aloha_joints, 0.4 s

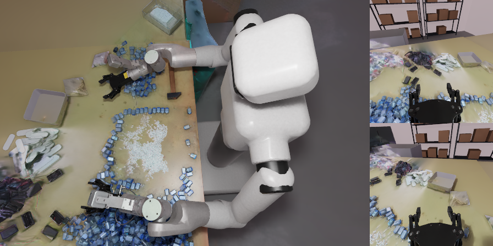R joints 0 18 -5 -104 18 30 8, 549 -215 147, 91 26 -31, 27 -96 -3, 70. L joints -11 20 -2 -117 -21 56 -7, 555 229 253, 91 -23 -33, -25 -97 0, 70. Camera 239 270 1080, -2 -31 -95, -100 8 0
[-0.193, 0.352, -0.043, -2.035, -0.375, 0.978, -0.129, 1.00, 0.008, 0.307, -0.086, -1.816, 0.315, 0.525, 0.133, 1.00]

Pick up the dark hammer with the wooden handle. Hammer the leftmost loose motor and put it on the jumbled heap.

[-0.313, 0.794, 0.060, -1.922, -0.510, 1.036, -0.629, 0.91, -0.145, 0.683, 0.006, -1.890, 0.418, 0.540, 0.576, 0.88]
